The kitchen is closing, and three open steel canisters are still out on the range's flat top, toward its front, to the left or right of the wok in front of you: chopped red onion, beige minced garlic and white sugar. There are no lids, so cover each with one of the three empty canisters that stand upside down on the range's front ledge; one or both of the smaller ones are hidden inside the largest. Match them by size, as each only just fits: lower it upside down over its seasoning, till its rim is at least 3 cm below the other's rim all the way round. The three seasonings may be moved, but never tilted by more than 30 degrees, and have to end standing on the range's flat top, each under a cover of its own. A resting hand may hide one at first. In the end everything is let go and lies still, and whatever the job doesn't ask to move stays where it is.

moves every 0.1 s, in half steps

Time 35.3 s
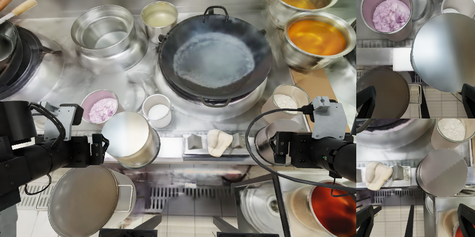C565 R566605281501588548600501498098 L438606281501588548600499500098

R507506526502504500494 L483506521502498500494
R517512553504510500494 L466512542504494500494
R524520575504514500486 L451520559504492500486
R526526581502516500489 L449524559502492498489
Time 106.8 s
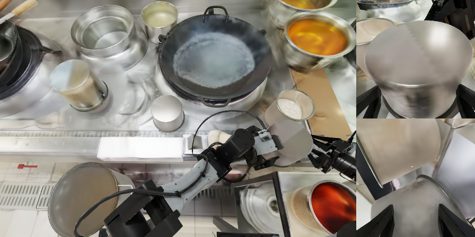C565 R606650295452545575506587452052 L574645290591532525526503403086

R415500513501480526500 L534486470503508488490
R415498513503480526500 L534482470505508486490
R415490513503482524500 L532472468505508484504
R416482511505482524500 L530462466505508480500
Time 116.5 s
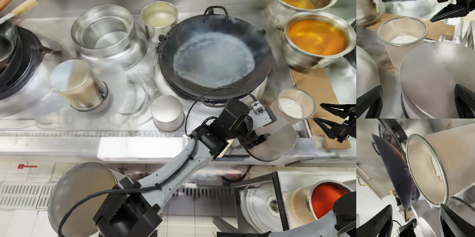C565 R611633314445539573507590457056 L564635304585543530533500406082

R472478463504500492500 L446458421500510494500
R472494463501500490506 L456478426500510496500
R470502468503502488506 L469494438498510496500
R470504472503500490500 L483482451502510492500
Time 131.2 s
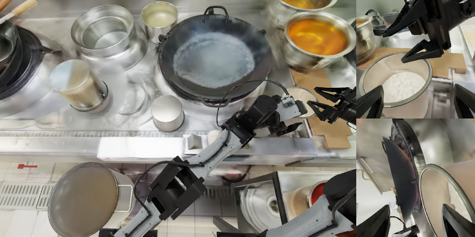C565 R613634333441529575513595473061 L595635316594520527526509404080

R534598492472512500500 L468590534483486517500
R532598492472512500500 L468590532483486517500
R532598492472512498500 L468590532483486517500
R532598492472512498500 L468590532483486517500
R532598492472512498500 L468590532483486517500
R532598492472512498500 L468590534483486517500
R532598492472512498500 L468590532483486517500
R532598492472512498500 L468590532483486517500
R532600492472512498500 L468590532483486517500
R500500500500500500500 L500500500500500500500
hold
R502504500 L498506502
R502506500 L498506502
R502494500 L496494504
R502480500 L496480504
R502464500500502496500 L494464502
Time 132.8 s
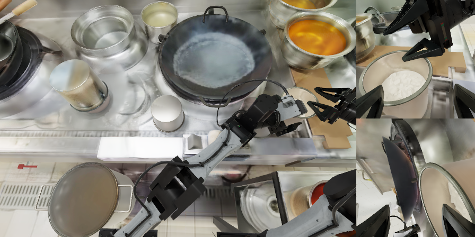C565 R613634332441529575512595472061 L595636316594521527526509404080

R502448500502502492500 L492444500
R494440498507504482500 L476436495502494498508
R486434495512504471500 L461426490504492498500
R473434483512506461500 L443424481502488498507
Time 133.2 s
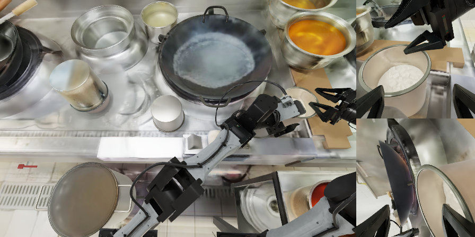C565 R615635332445535576516594469061 L593637315593526527526507404079

R463426478511506453500 L433418478504486496500
R461430478511506447500 L429412476504486494507
R457440480509502445500 L428410474504486492500
R453450485505500446500 L428412474504484492507
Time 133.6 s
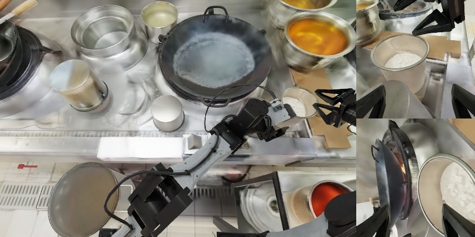C565 R611629326459546579538587469061 L581635311589531532533505406075

R457456484503500446500 L428414474504484492500
R461454484503498444500 L428418474504484492500
R463452482503498444500 L426418474504484492500
R463450482501496442500 L426420474504484492506
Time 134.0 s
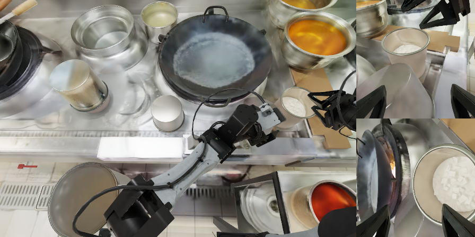C565 R606628323471555578555577466061 L572633307586534537538504408074

R463452482499494444500 L426422474504484492500
R463454480495492446500 L428426474504484492500
R463458476493492448500 L426430472502484494500
R463460478491492448500 L426436472502484494507
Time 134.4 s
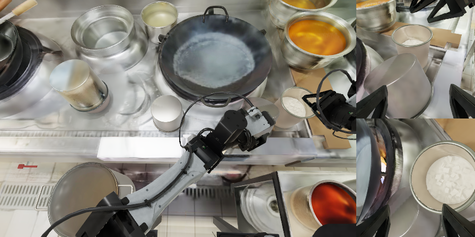C565 R601626320485567573574557463061 L560629302583536543545504411070

R463458476491490450500 L426438472502484494500
R465458476489490453500 L424442472500484494506
R467458476488488455500 L424446470500484494500
R467458476486488457500 L424446470500484494500
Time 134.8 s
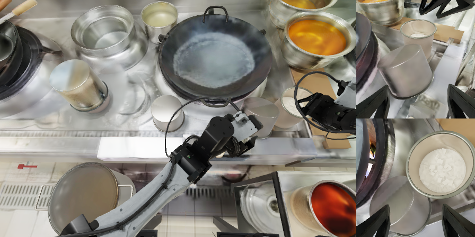C565 R595626315495577564584537461061 L549626298579538548551502414067

R469450480488486457500 L426448470500484494500
R473436483492486456500 L426448470500484494507
R475426485496484458500 L430452472500484496500
R481428491502488468500 L447456479502488494500
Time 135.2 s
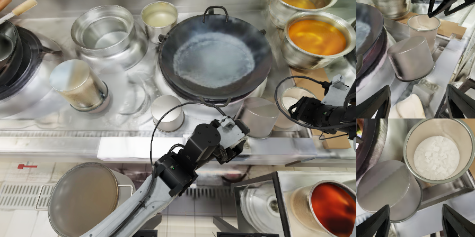C565 R591626311503585553591520463061 L540624294576541551555501417064

R484434493503488474500 L455458482504488494507
R481438491501488478500 L457466482502490494500
R478440495501488478500 L457468480502490494500
R480444499503488480500 L459464482502490494500
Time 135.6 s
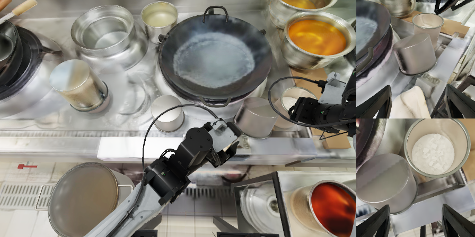C565 R589623309508587548594509467061 L534622292573542554559501419062

R484450501505492486500 L469466486504492494514
R486452501505492488500 L473468487504494494496
R484454503505492490500 L473472487502494494492
R480454503505490490500 L471472486502494494494
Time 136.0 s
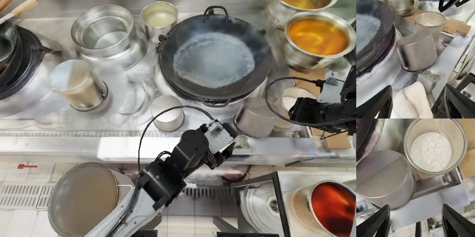C565 R589622307511589545595504468061 L531622291572543555561500421060

R480458503505490490500 L471468486504494494500
R482460503503490490500 L471468486504494494500
R484460505506492492500 L477470487504494494500
R486462509508492494500 L481472489504494494500
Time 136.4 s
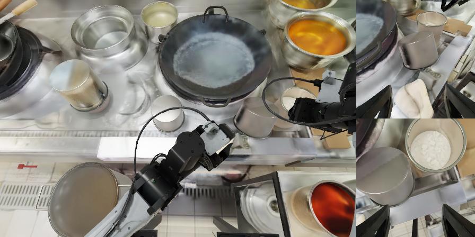C565 R588621307512589544595501470061 L529621290571543556562500422060

R487466511508494494500 L485474491504496494500
R486468509508494496500 L487476491504496494500
R487468511508494496500 L487476491504498494500
R490474507506496498500 L487476491504498494500
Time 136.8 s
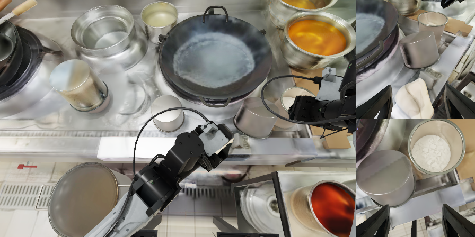C565 R587618308513588545596500472061 L528620290571542557563500422060

R494484502 L492478492504498494500
R496492500 L494486496
R498496500
R498496500
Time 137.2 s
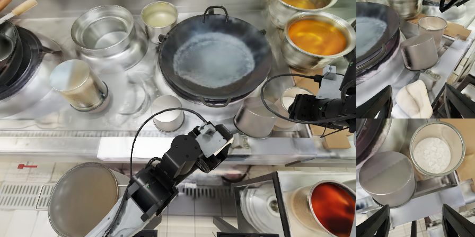C565 R586617308513588546596500472061 L527618289571540558563500423060

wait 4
R503512522504500500495
R508528546508502498495
R514546565510504497491
R516576565502508500493
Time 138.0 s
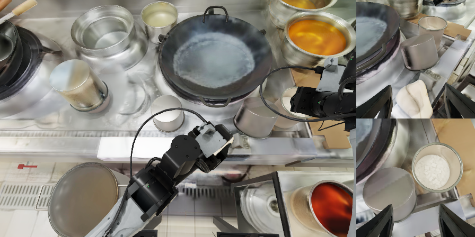C565 R588615316516582556596499473053 L527618289571540558563500423060

R517594561496510502500
R517594557496510504493
R515584553498510504493
R514576545498510504500
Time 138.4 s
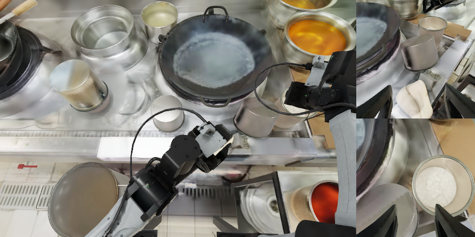C565 R590623326518579558596500471045 L527618289571540558563500423060

R510572536496510502500
R507562522494508504500
R507558518494508504500
R509556518494508504500
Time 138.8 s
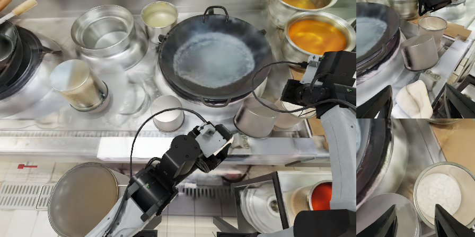C565 R591627332519578560595500469045 L527618289571540558563500423060

R509556518494508502500
R507556516494506502500
R507550514494506502500
R507550512494506504500
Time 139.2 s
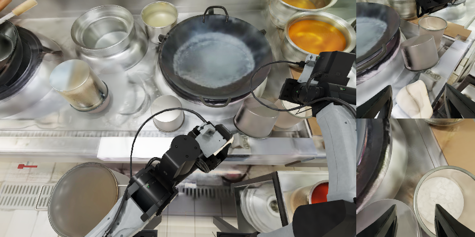C565 R592630335520577560595500468045 L527618289571540558563500423060

R507552514494506504500
R507548514496506502500
R504542508496506502500
R504540502494506504500
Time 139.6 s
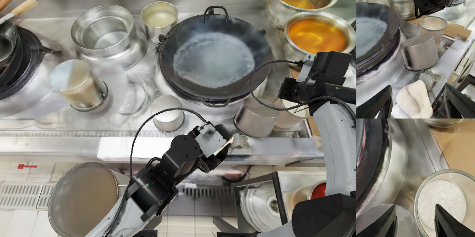C565 R592631337521576561595500468045 L527618289571540558563500423060

R502542498492504504500
R504542498492504504500
R504542498492504504500
R504542498492504504500
R502538498492504504500
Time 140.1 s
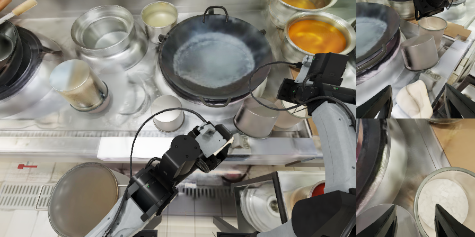C565 R592634337521578559594500467045 L527618289571540558563500423060

R502526498496504502500
R502510500
hold
hold
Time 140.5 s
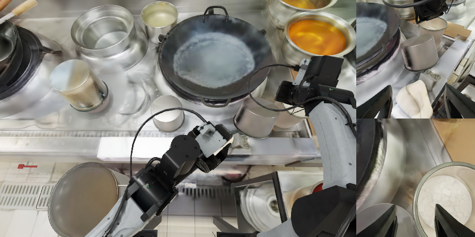C565 R592637336521579558594500465045 L527618289571540558563500423060

hold
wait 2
R502510502
R502524506
R502534504
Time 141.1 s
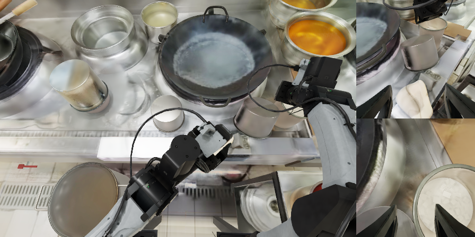C565 R593637337522578559594500465045 L527618289571540558563500423060

R502536502
R502536502
R502532502
R502524500
